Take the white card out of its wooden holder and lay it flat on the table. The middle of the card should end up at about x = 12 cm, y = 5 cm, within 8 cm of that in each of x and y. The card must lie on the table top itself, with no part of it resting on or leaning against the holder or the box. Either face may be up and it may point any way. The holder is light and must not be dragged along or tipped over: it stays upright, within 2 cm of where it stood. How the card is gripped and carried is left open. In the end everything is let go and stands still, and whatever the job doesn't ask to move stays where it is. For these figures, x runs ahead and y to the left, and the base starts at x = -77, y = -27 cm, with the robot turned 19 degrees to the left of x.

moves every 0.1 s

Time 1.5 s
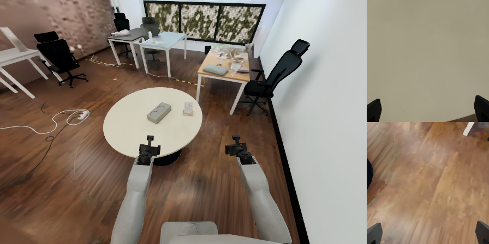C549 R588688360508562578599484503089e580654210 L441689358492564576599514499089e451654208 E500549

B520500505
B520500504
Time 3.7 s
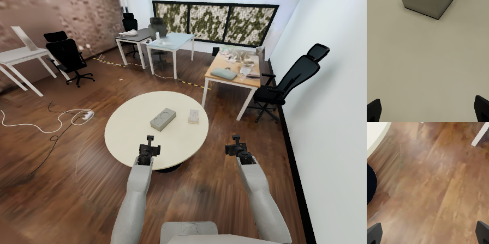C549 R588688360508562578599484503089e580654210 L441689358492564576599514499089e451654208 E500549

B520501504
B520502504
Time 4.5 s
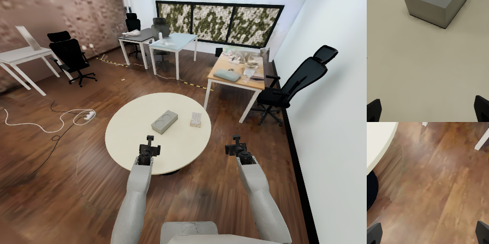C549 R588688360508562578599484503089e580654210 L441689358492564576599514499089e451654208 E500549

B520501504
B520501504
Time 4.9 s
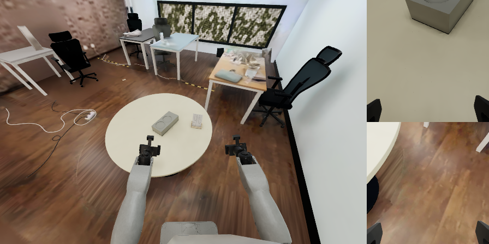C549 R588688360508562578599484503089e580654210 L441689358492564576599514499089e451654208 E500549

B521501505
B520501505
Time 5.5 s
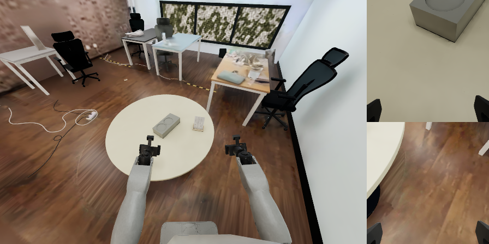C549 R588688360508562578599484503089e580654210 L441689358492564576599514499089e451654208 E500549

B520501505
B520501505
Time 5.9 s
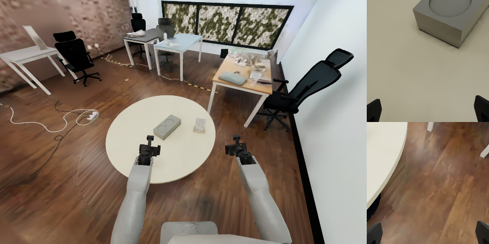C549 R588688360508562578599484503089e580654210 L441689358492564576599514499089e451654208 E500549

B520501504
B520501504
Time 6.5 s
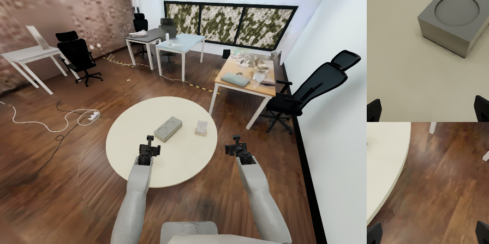C549 R588688360508562578599484503089e580654210 L441689358492564576599514499089e451654208 E500549

B521501504
B521502504
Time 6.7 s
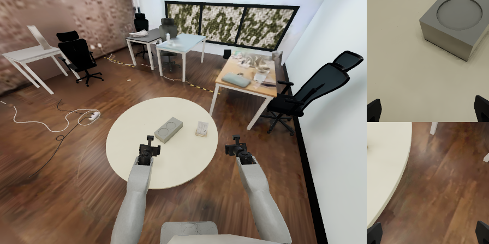C549 R588688360508562578599484503089e580654210 L441689358492564576599514499089e451654208 E500549

B521502504
B520502504
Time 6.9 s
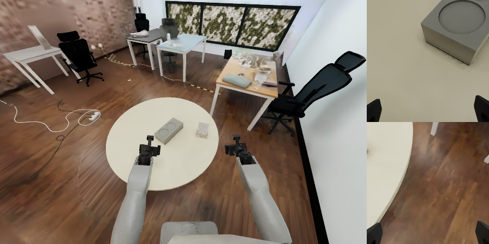C549 R588688360508562578599484503089e580654210 L441689358492564576599514499089e451654208 E500549

B520501504
B520501505
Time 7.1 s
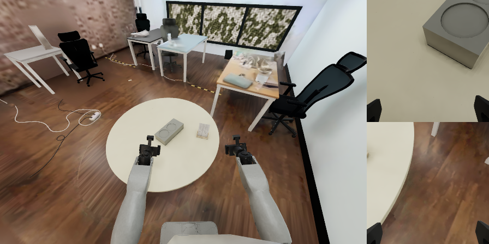C549 R588688360508562578599484503089e580654210 L441689358492564576599514499089e451654208 E500549

B520501505
B520501505
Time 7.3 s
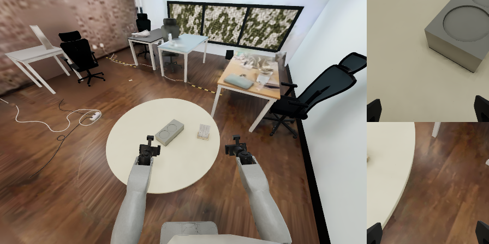C549 R588688360508562578599484503089e580654210 L441689358492564576599514499089e451654208 E500549

B520501504
B520501504
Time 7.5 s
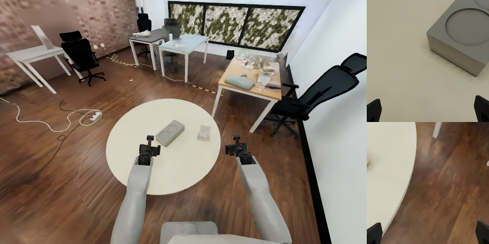C549 R588688360508562578599484503089e580654210 L441689358492564576599514499089e451654208 E500549

B520501504
B520501504
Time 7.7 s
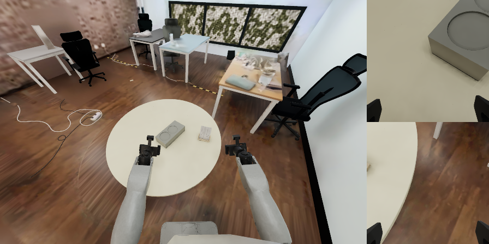C549 R588688360508562578599484503089e580654210 L441689358492564576599514499089e451654208 E500549

B520501505
B520501505
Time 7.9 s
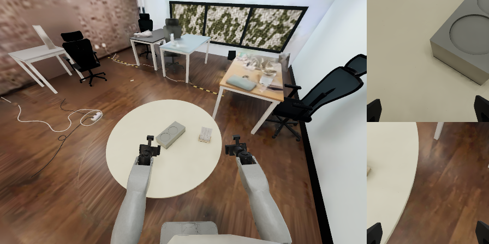C549 R588688360508562578599484503089e580654210 L441689358492564576599514499089e451654208 E500549

B521501504
B521501504
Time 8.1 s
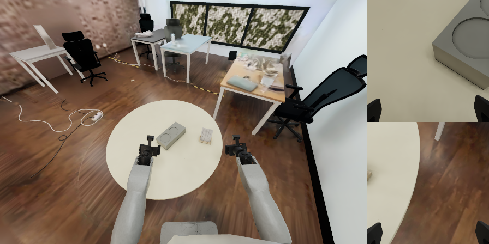C549 R588688360508562578599484503089e580654210 L441689358492564576599514499089e451654208 E500549

B521501504
B520501505
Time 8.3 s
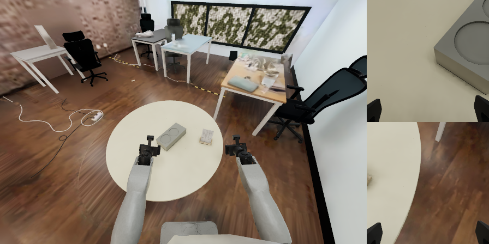C549 R588688360508562578599484503089e580654210 L441689358492564576599514499089e451654208 E500549

B520501505
B520501504
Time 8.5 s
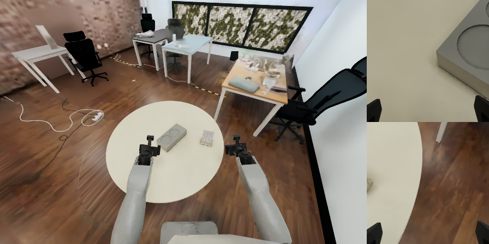C549 R588688360508562578599484503089e580654210 L441689358492564576599514499089e451654208 E500549

B515501503
B510501502
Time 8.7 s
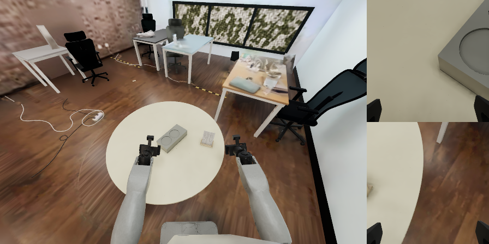C549 R588688360508562578599484503089e580654210 L441689358492564576599514499089e451654208 E500549

B506501501
hold
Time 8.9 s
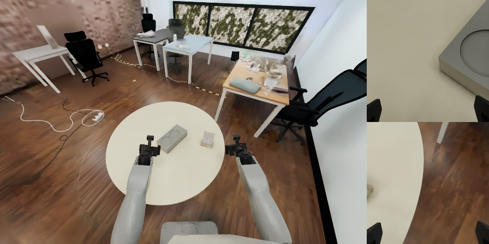C549 R588688360508562578599484503089e580654210 L441689358492564576599514499089e451654208 E500549

hold
hold
hold
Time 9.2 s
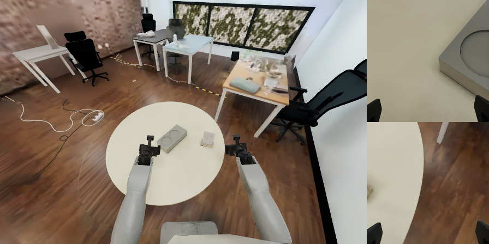C549 R588688360508562578599484503089e580654210 L441689358492564576599514499089e451654208 E500549

R497497502497496499460
R494495504494493498460
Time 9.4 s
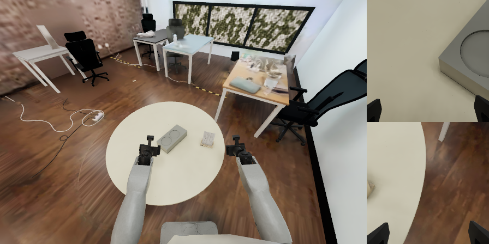C549 R587689359505565576599484506066e582654210 L441689358492564576599514499089e451654208 E500549

R492491509491488497461
R493484515490486496481
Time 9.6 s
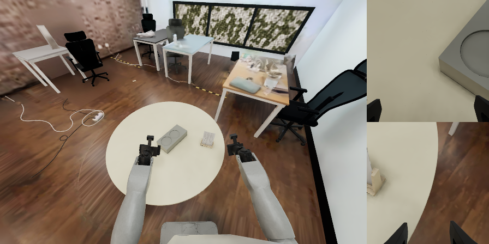C549 R583688360499571571597485517038e588653214 L441689358492564576599514499089e451654208 E500549

R493482518489485495500
R493482519489486494500
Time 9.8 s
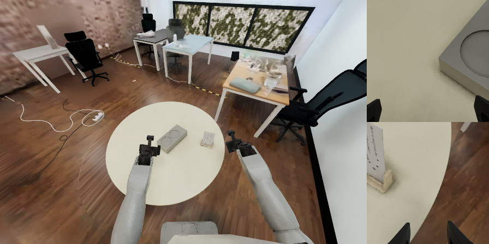C549 R580685363494576564594484529035e595650221 L441689358492564576599514499089e451654208 E500549

R490484519489486495500
R489484520489485495500
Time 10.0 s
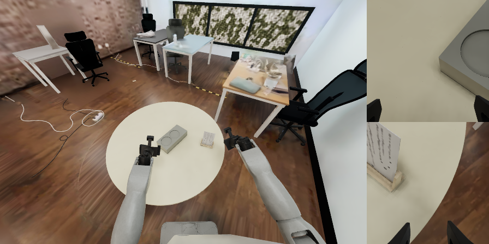C549 R578684366490581558590483540035e599649228 L441691358492564576599514499089e451654208 E500549

R488484520488486495500 L500497500
R475485519485485496500e443498547 L500496501
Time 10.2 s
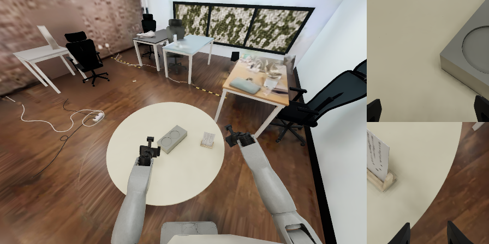C549 R580683369490583554587481545035e594649233 L441693357492565576599514499089e451654208 E500549

R461491519480481497500e462491557 L500496501
R461486523480479497500e482482565 L500497500
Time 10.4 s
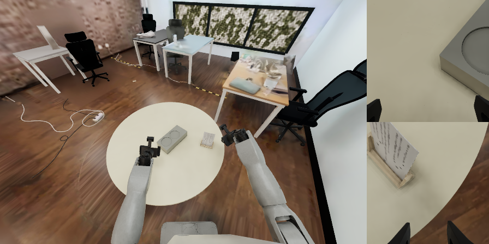C549 R572684370485589543582487556035e589648240 L441693357492565576599514499089e451654208 E500549

R468479529482480496500e497474570 L500497500
R476478531484481495500e504469569 L501497501
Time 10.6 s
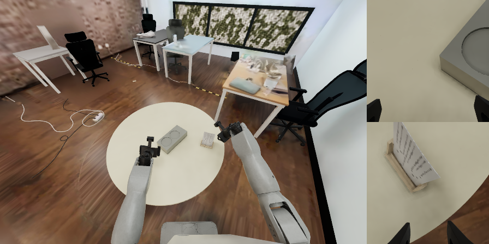C549 R566682374481593533574492566035e587645250 L441692357492565576599514499089e451654208 E500549

R480481528484481494500e504466566 L501498501
R482485525484481494500e501464563 L500498501
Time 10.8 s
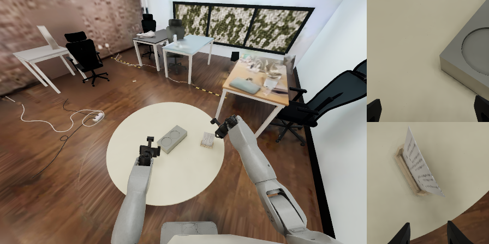C549 R561680377481596522566496575035e588641259 L441692357492565576599514499089e451654208 E500549

R482487524484481494500e497462561 L500498500
R483488523485482495500e493461559 L500497500
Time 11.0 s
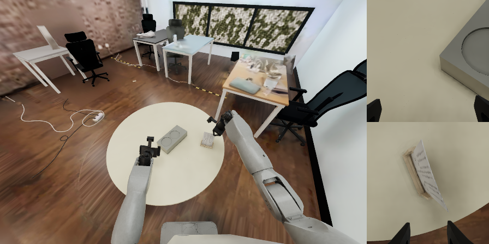C549 R558679380482598511558501582035e587636268 L441692357492565576599514499089e451654208 E500549

R490488519490487496500e493470542 L500498500
R491490517490488497500e490471538 L500498501
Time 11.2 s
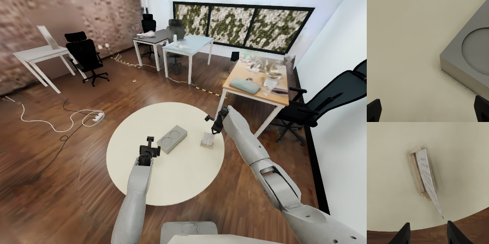C549 R557679382484599504552505585035e586632274 L441692357492565576599514499089e451654208 E500549

R489492513491489497500 L500498501
R488495510492491498500 L500498500
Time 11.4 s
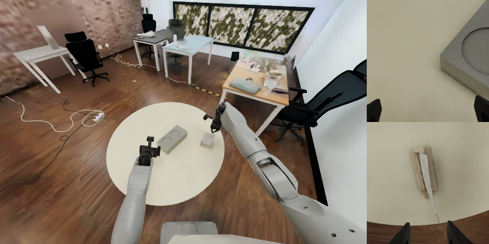C549 R555677385486599495544511589035e584626282 L441692357492565576599514499089e451654208 E500549

R489495508494492498500 L500498500
R492497506494492498500 L500497500
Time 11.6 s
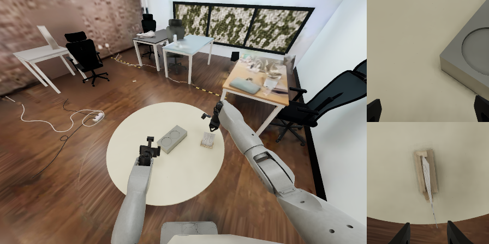C549 R553677386488599490539514591035e581622286 L441692357492565576599514499089e451654208 E500549

R493499505493492498500 L500497501
R493498505494493499500 L500498501
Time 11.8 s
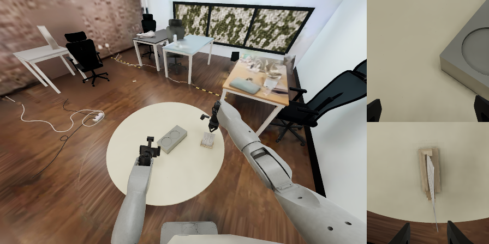C549 R552679386490598485534518592035e579619289 L441692357492565576599514499089e451654208 E500549

R492496506494493499500e490476520 L500498501
R492496505494492498500e489474521 L500498500
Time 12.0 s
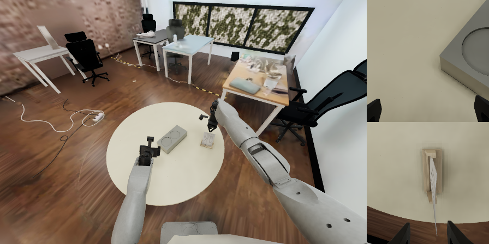C549 R550679387492598480529522593035e576616292 L441692357492565576599514499089e451654208 E500549

R497495505496496499500 L500498500
R498494505 L501498500
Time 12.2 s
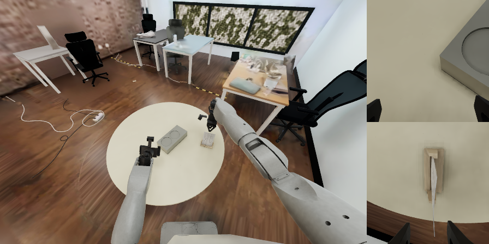C549 R550678388493597478527523594035e575613295 L441692357492565576599514499089e451654208 E500549

R499496501 L500497501
L500498501
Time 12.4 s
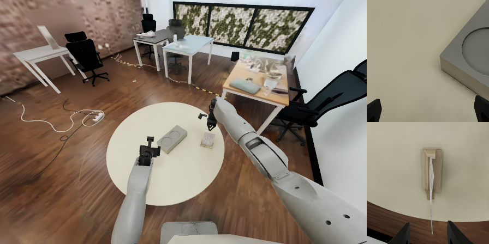C549 R550678389493597478527523594035e575612295 L441692357492564576599514499089e451654208 E500549

L500498500
L500498500
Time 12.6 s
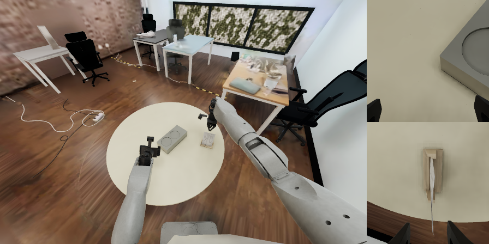C549 R550678388493597478527523594035e575612295 L441692357492564576599514499089e451654208 E500549

L500498500
R499498500 L500498501
L500498501
R499498500 L500497500
L500497500
R500498500
R500498500
R503508499
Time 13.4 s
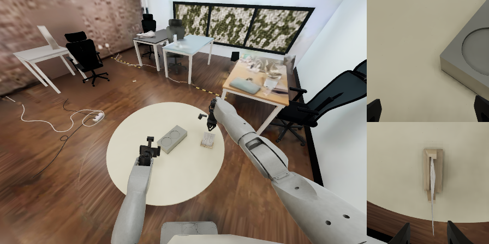C549 R550678388493597478527523593035e575612295 L441692357492564576599514499089e451654208 E500549

R505517498
R506518497500499499500
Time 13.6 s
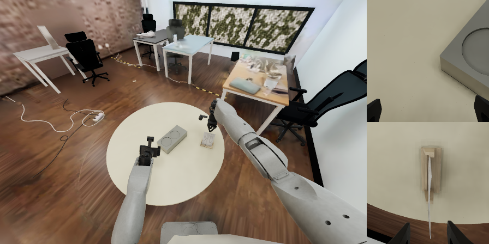C549 R552682388493597478527523593035e574612295 L441692357492564576599514499089e451654208 E500549

R502516495
R498512497
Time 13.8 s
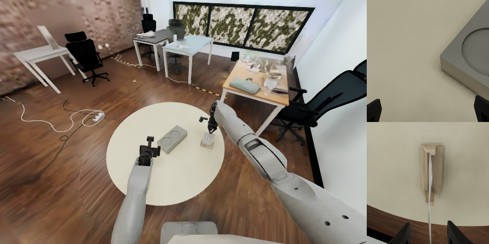C549 R552685387494597477527523593035e574613294 L441692358492564576599514499089e451654208 E500549

R497510498
R497508498e502498500
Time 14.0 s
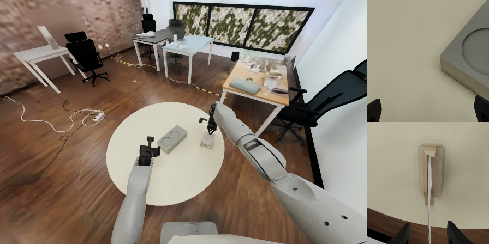C549 R551687387493597477526524594035e573613294 L441692358492564576599514499089e451654208 E500549

R498507498e503498500
R503506499
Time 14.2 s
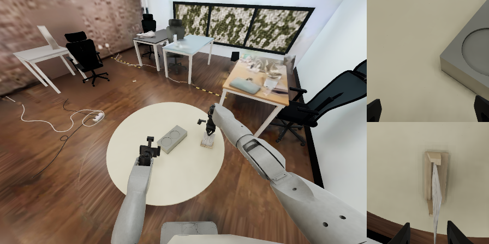C549 R549689385493597476525525594035e573613294 L441692358492564576599514499089e451654208 E500549

R505505501
R503505501
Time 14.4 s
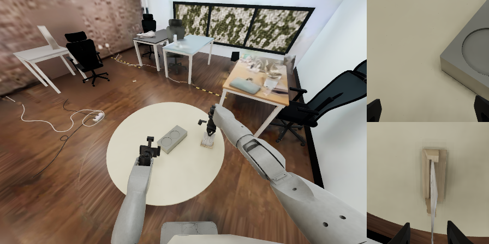C549 R551691385493597477526524593035e573613294 L441692358492564576599514499089e451654208 E500549

R502503500
hold
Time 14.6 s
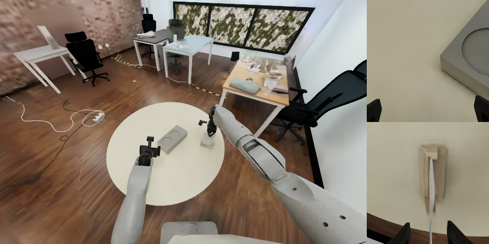C549 R552692385494597477527524593035e573613294 L441692358492564576599514499089e451654208 E500549

R499498501
R499497502
R499496502
R499497501
R499498501
R500497501
R499497501
R499498501
R500498501
R500497501
R500498501
R500498501
R499498501
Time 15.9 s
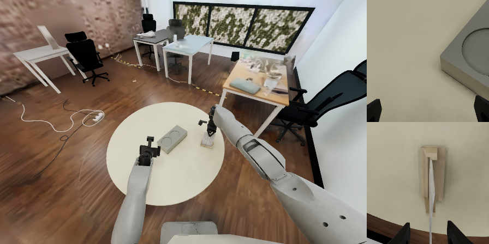C549 R552692385494597477526524593035e573613294 L441692358492564576599514499089e451654208 E500549

R500498502501500500465
R500498503501500500465
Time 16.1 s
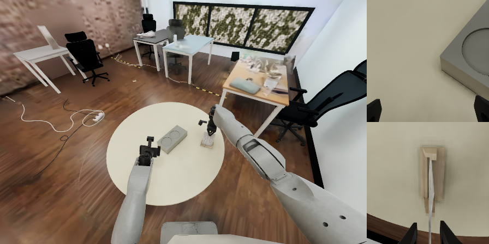C549 R552692386494597477526523594012e573613294 L441692358492564576599514499089e451654208 E500549

R500499503500500500479
hold
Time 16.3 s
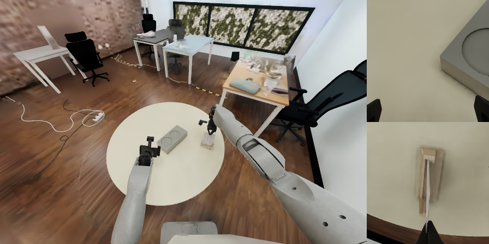C549 R552692386494597477526524593001e573613295 L441692358492564576599514499089e451654208 E500549

R499498501
R499497501
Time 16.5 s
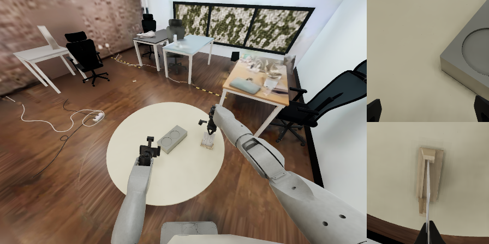C549 R552692386494597477526524593002e572612295 L441692358492564576599514499089e451654208 E500549

R502494501
R505491502
